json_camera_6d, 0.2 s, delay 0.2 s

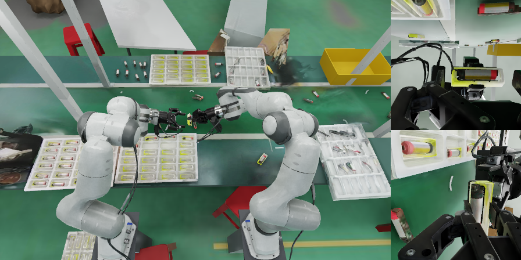R -29 -63 1318, -91 23 34, -41 -48 -78, 27. L -61 -58 1323, 96 12 24, -2 -85 53, 88. Camera 1203, 2 -53 -85
{"right": {"position": [-0.029, -0.063, 1.318], "rotation": [0.020, 0.848, -0.529, -0.407, -0.477, -0.779], "gripper": 0.027}, "left": {"position": [-0.061, -0.058, 1.323], "rotation": [-0.272, 0.515, 0.813, -0.023, -0.848, 0.530], "gripper": 0.088}}

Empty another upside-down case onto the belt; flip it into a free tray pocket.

{"right": {"position": [-0.029, -0.063, 1.318], "rotation": [0.021, 0.848, -0.530, -0.407, -0.477, -0.779], "gripper": 0.000}, "left": {"position": [-0.045, -0.056, 1.328], "rotation": [-0.272, 0.514, 0.813, -0.022, -0.848, 0.529], "gripper": 0.047}}
